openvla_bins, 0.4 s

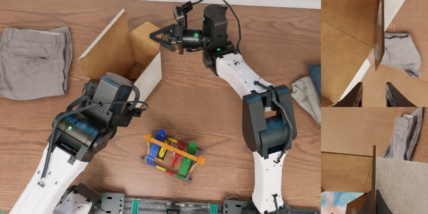R -20 -206 810, -99 -8 14, 13 14 98, 3. L -170 -35 680, -32 -40 86, -42 87 25, 23. Camera 921, 0 -30 -96

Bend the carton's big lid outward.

128 128 129 128 128 128 0 136 117 128 146 176 60 0
